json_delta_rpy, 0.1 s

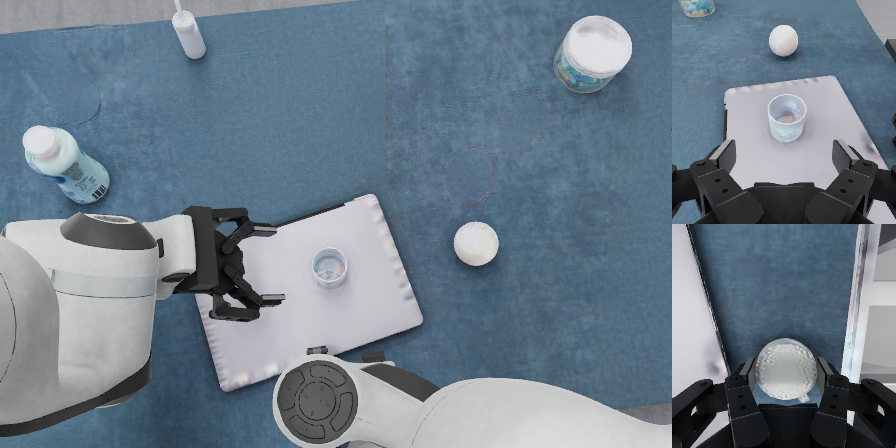R 142 6 32, 0 0 -100, -100 -5 0, 52. L 326 57 96, 4 -78 -63, -100 -5 -1, 85. Camera 142 -8 900, 28 -3 -96, -10 -99 0

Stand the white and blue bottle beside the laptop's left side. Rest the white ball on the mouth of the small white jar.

{"right": {"position": {"x": 0.9, "y": -0.5, "z": -0.8}, "grip": 0.14}, "left": {"position": {"x": 0.3, "y": 1.8, "z": 4.4}, "rotation": {"roll": 1.1, "pitch": 0.1, "yaw": 0.2}}}
